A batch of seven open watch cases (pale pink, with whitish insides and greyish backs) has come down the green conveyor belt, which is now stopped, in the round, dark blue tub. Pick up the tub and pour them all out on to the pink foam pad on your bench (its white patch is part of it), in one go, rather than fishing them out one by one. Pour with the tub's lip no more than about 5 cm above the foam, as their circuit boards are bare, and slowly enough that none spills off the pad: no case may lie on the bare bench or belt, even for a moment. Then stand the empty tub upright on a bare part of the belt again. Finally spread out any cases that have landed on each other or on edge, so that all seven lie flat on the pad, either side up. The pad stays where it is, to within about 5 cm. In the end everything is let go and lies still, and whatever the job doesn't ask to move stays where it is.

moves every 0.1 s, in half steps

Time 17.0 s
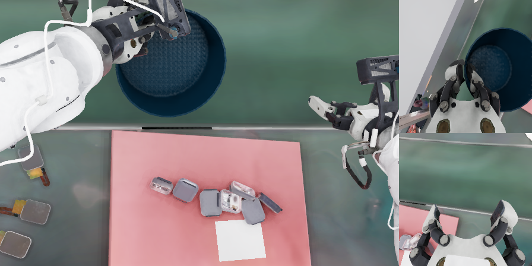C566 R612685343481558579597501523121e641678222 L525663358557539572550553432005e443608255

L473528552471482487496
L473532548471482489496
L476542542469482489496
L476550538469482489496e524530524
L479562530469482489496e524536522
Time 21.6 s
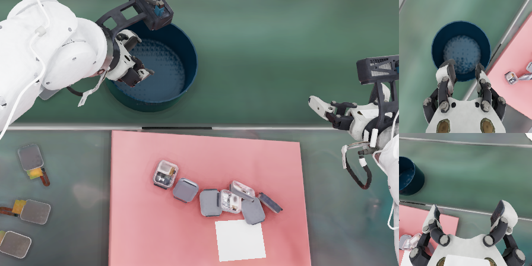C566 R612685343481558579597501523121e641678222 L524694349552578535559497419045e451620263

L532500439499526510505
L529500447499524508500
L525500448499524508500
L528502440499528512500
L525502450499522510500
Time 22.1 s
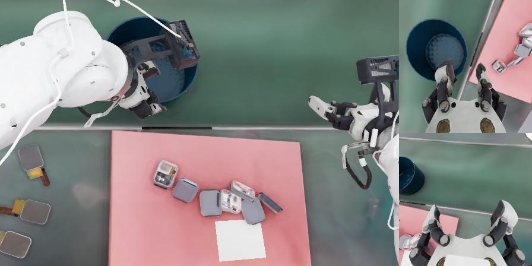C566 R612685343481558579597501523121e641678222 L531695335552583523540500408049e450619262

L525502452499524508500
L528506440499532512500
L522504456499522508500e504510500
L524504456499524508500e506512503
L530508443499530512500
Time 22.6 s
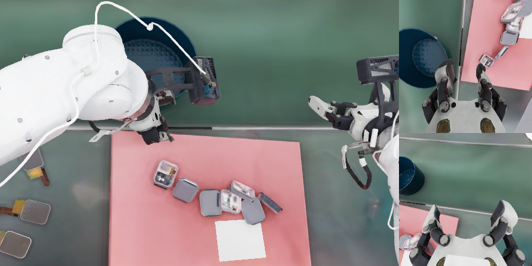C566 R612685343481558579597501523121e641678222 L536696322548587510518502402049e451619263

L526504458499522508500
L524504458499524508500
L523508446501530512500
L522506458499522508500
L520504464499520506500
